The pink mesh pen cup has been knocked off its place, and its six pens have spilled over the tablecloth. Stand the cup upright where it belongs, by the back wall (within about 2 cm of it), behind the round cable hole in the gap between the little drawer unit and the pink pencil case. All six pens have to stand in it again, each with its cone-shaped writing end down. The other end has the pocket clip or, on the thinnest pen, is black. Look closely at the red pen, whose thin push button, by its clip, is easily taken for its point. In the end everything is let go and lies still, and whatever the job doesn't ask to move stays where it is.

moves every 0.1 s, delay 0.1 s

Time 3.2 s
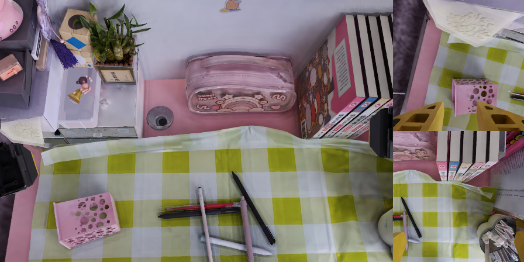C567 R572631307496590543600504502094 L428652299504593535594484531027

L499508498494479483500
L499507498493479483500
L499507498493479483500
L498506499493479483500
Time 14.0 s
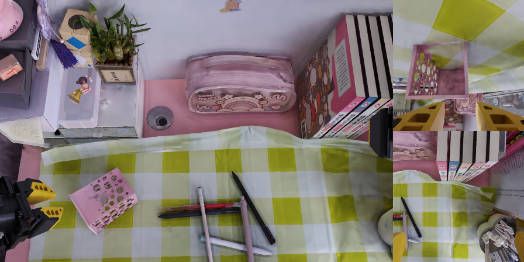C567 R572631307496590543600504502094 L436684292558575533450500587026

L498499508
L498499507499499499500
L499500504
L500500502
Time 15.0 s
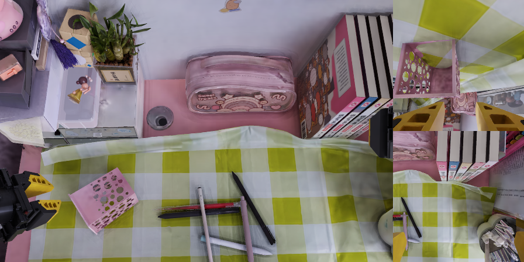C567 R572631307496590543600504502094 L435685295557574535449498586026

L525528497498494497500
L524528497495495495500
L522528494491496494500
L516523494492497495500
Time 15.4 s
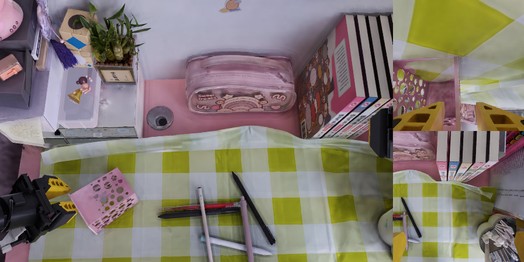C567 R572631307496590543600504502094 L441694297556574538446498584026

L514521493493498496500
L510513492495498498500
L507509492495499498500
L500502495498498500500
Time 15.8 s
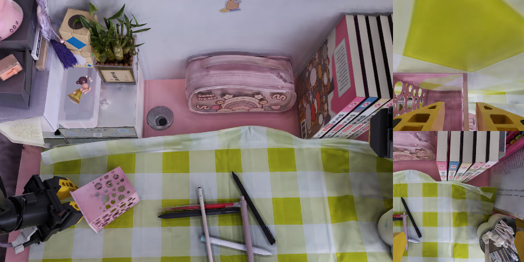C567 R572631307496590543600504502094 L444698297557574536445502583026

L494497499500498502500
L495497499501498502500
L496497500501499503500
L496497500501499503500
L496497500501499503500
L496497500501499503474
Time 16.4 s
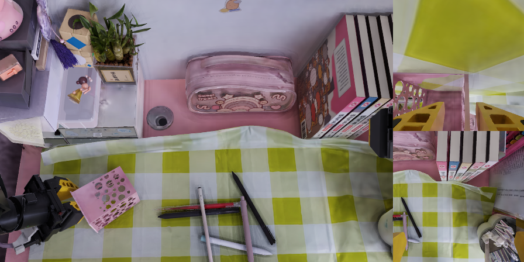C567 R572631307496590543600504502094 L444698297557574536444503583026

L496497500501499503474
L496498500501499502493
L498499499
hold
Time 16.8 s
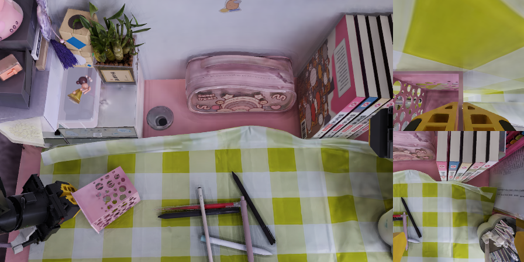C567 R572631307496590543600504502094 L443697297556574537444501583002

hold
L500492499
L500484499
L502473501502503502499
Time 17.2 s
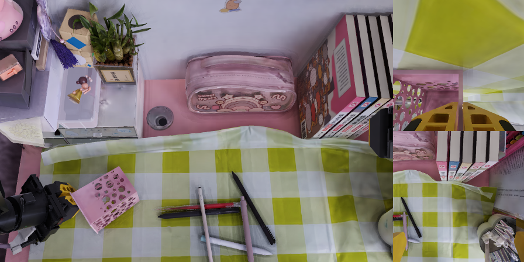C567 R572631307496590543600504502094 L443696297556575536444502583002

L502467505505506506499
L505469506507511511499
L509474506508515514499
L512480504508517515499
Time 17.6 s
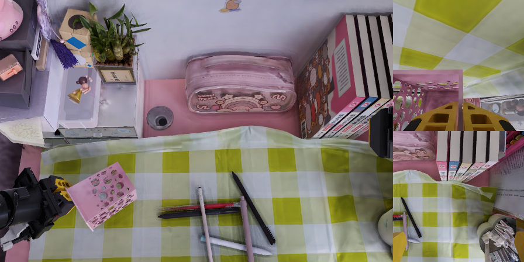C567 R572631307496590543600504502094 L443687297552577536447496585002

L513483504509518516499
L513485504509518517499
L513485504508518517499
L511487503507516515499
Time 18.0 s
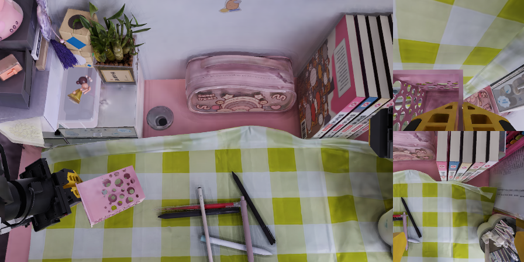C567 R572631307496590543600504502094 L447681298546582535465481591002

L510490503506514514499
L506494502504510509499
L503497502502506506499
L500498502501504503499
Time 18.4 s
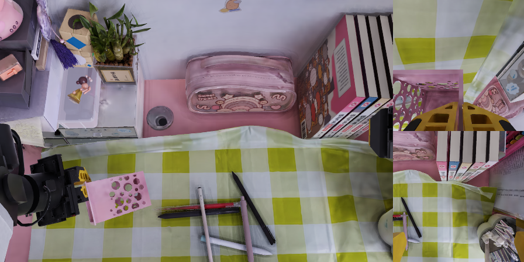C567 R572631307496590543600504502094 L450678299540585535478472594002

L501498502501504502499
L502497502501504502499
L502497502501503502499
L502498502
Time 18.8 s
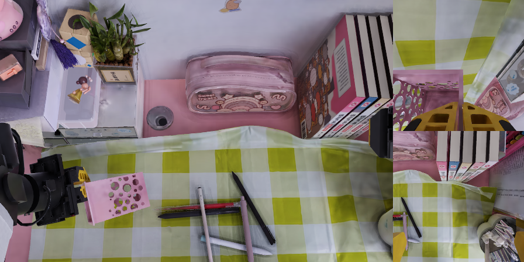C567 R572631307496590543600504502094 L450678299539585534480472594002

hold
hold
hold
hold
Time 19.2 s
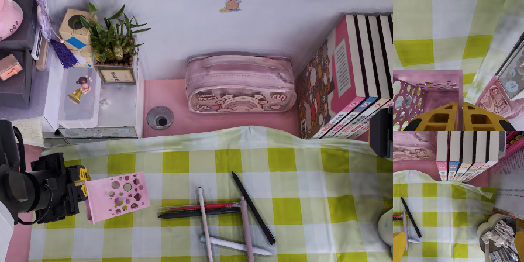C567 R572631307496590543600504502094 L450677299539586534482471594002

hold
L504495503503504504499
L508488505506508509499
L512484506509512513499
L513481506511514516499
L513483505511515518499
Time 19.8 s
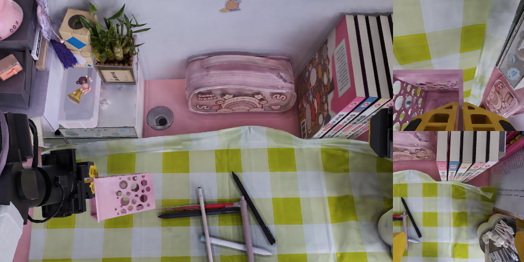C567 R572631307496590543600504502094 L454674301535587535495465593002

L513485506511515519499
L512485507511514519499
L511484508512514519499
L511486510512514519499
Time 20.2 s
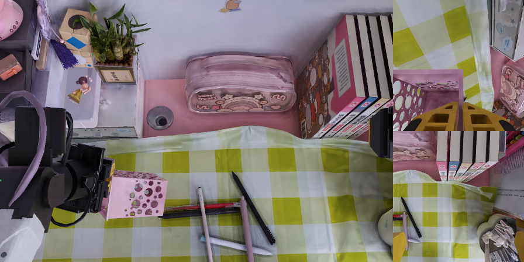C567 R572631307496590543600504502094 L461670302528589537520457588002

L512489512512514520499
L512494513510514520499
L512498513508514521499
L512499514508514521499
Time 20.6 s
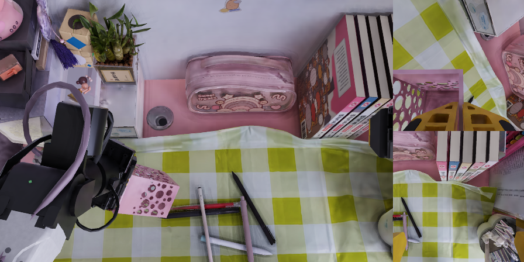C567 R572631307496590543600504502094 L468666305519589541544454577002

L512496514510514521499
L512493514512514520499
L512492515512514520499
L512493515511514520499
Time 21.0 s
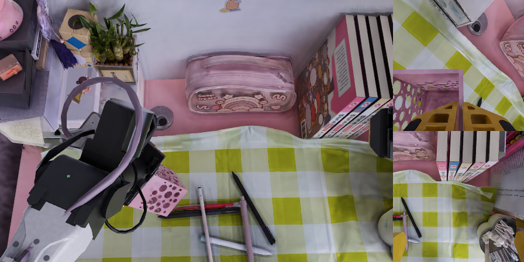C567 R572631307496590543600504502094 L475665307511588546566459563002

L512493516511515520499
L512493517512515520499
L512493517512515520499
L512494517512515521499
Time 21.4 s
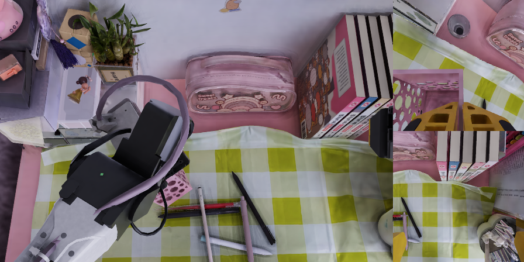C567 R572631307496590543600504502094 L481663311505585553583467546002

L512494518512515521499
L512495519512516521499
L511495519512516521499
L509500520511516522499
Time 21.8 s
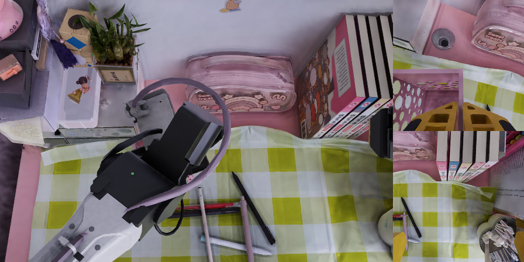C567 R572631307496590543600504502094 L488662316501579561594479526002

L507504520510516523499
L502505530508513520499
L497506538507510517499
L496504532505507512499
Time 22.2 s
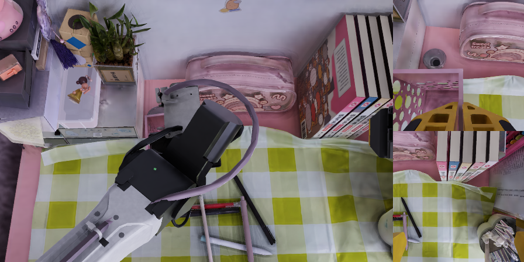C567 R572631307496590543600504502094 L493663323500573569600494507002

L492506534503504507499
L493509538502502503499
L494509534
L493513534
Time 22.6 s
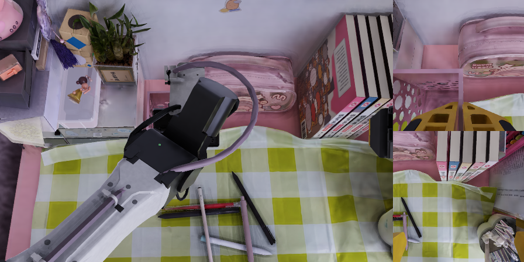C567 R572631307496590543600504502094 L492665334499571571600500502002

L494512538
L494509534
L493512534
L493513537
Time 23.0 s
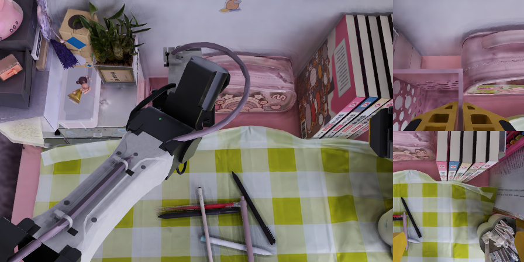C567 R572631307496590543600504502094 L491669344499571570600500501002

L494510532
L492512528
L494512529
L493512530
